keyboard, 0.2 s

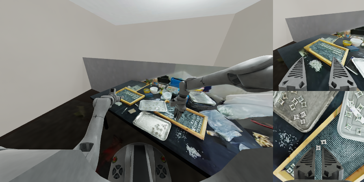R 378 573 557, 0 100 0, -4 0 100, 30. L -212 456 752, 0 44 90, 100 0 0, 119. Base. Camera 595, 0 45 89, 100 0 0

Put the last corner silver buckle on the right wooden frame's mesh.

R> a5 r9 s4 e3 z2
